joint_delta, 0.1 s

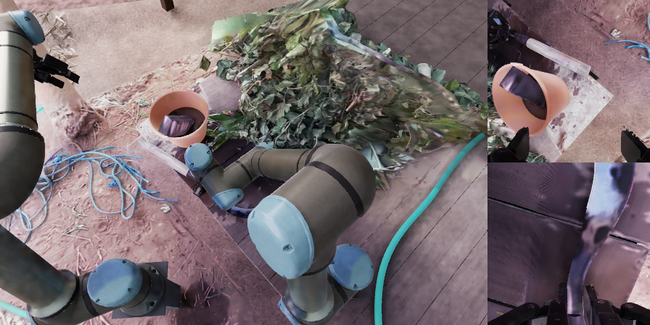R joints 126 -72 124 -150 -95 -18, 340 84 24, 15 2 -99, -80 59 -11, 19. L joints 107 -72 71 -82 -122 35, 570 472 347, 5 -53 -85, 27 82 -50, 87. Camera -106 -32 1031, 47 -2 -88, -6 -100 -1

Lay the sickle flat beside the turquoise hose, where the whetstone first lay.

R500500500500500500521 L500500500500500500501
